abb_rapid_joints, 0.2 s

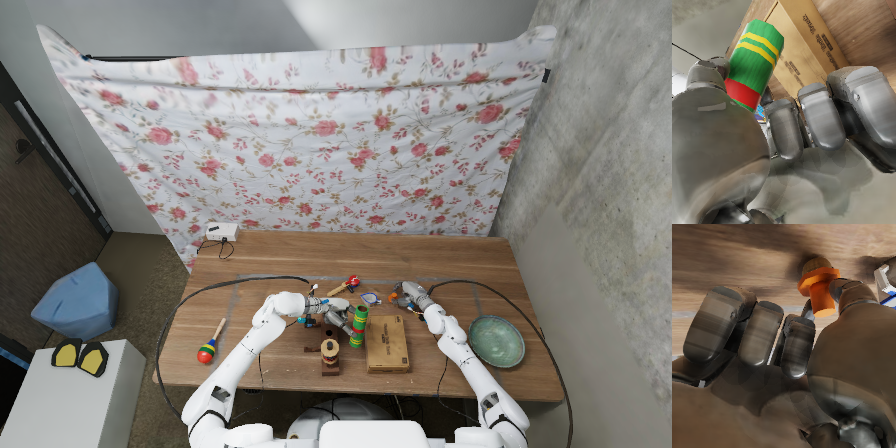R joints -37 -41 -34 -82 -17 -7 8, 652 -179 39, 15 48 -87, -94 33 2, 17, tips -54 -149 232, -53 -175 233, -29 -144 135, -8 -146 131, 11 -151 124. L joints 33 42 30 -113 -5 22 -56, 420 -10 210, -64 -50 -58, 77 -35 -54, 34, tips -68 146 223, -72 195 225, -32 151 125, -12 153 123, 9 160 116. Camera -103 62 1332, 67 0 -75, 0 -100 0
T_ROB_R: MoveAbsJ [-36.7,-40.8,-33.7,-81.7,-16.8,-7.0,8.3], vmax, fine, tool0;
T_ROB_R: g_MoveTo 16.6;
T_ROB_R: Set_thumb [-53.8,-149.4,231.9];
T_ROB_R: Set_index [-52.7,-174.9,232.8];
T_ROB_R: Set_middle [-29.0,-143.6,134.6];
T_ROB_R: Set_ring [-7.7,-146.0,130.7];
T_ROB_R: Set_little [11.2,-151.4,124.0];
T_ROB_L: MoveAbsJ [33.2,41.9,29.5,-113.2,-5.2,22.5,-55.9], vmax, fine, tool0;
T_ROB_L: g_MoveTo 34.3;
T_ROB_L: Set_thumb [-68.1,145.8,223.2];
T_ROB_L: Set_index [-72.1,195.0,224.9];
T_ROB_L: Set_middle [-31.8,150.9,125.4];
T_ROB_L: Set_ring [-11.9,153.3,122.9];
T_ROB_L: Set_little [8.8,160.2,115.8];

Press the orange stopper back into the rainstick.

T_ROB_R: MoveAbsJ [-37.7,-43.5,-31.1,-89.3,-15.4,-10.9,11.5], vmax, fine, tool0;
T_ROB_R: g_MoveTo 0.0;
T_ROB_R: Set_middle [-29.0,-143.7,134.5];
T_ROB_L: MoveAbsJ [30.6,43.4,31.7,-116.4,0.9,23.2,-54.5], vmax, fine, tool0;
T_ROB_L: g_MoveTo 0.0;
T_ROB_L: Set_thumb [-68.4,145.0,223.4];
T_ROB_L: Set_index [-72.1,194.9,224.9];
